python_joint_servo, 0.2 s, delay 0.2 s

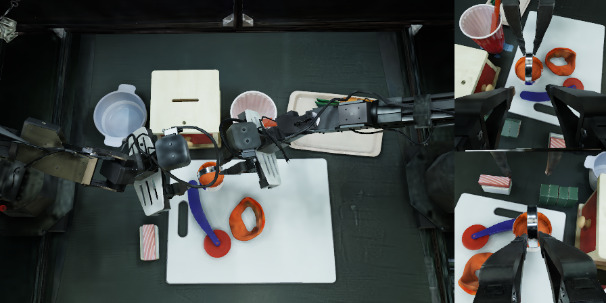R joints -10 6 26 71 20 -85, 12 38 146, -21 77 -60, 97 26 0, 12. L joints -11 -21 40 29 35 -45, -10 113 177, 16 -61 -78, -97 -25 0, 39. Camera -238 29 991, 32 0 -95, -1 -100 0
right.servo_j([-0.173, 0.107, 0.457, 1.241, 0.341, -1.483])
right.gripper.move(0.012)
left.servo_j([-0.192, -0.359, 0.702, 0.503, 0.619, -0.777])
left.gripper.move(0.039)

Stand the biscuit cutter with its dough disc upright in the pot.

right.gripper.move(0.000)
left.servo_j([-0.177, -0.334, 0.699, 0.515, 0.589, -0.788])
left.gripper.move(0.040)
